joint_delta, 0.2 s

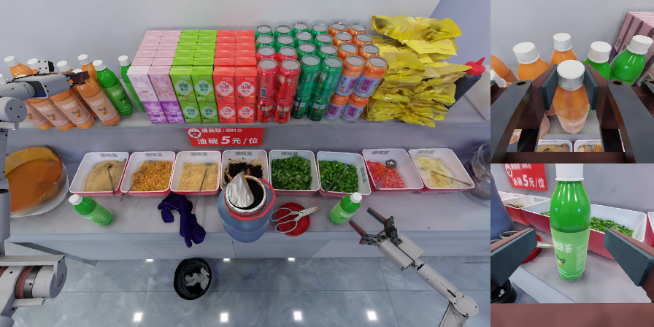R joints 110 -78 -56 -91 64 77 -60, 664 -428 139, 83 49 -26, 50 -86 -1, 78. L joints -162 -82 103 -58 -10 64 -8, 993 472 462, 90 0 -44, 1 -100 1, 29. Torso joints 513. Base. Camera 395 -40 882, 54 1 -84, 0 -100 -1

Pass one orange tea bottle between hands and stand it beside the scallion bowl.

R497503503492503505505501 L496499501497500506500471 B500500500
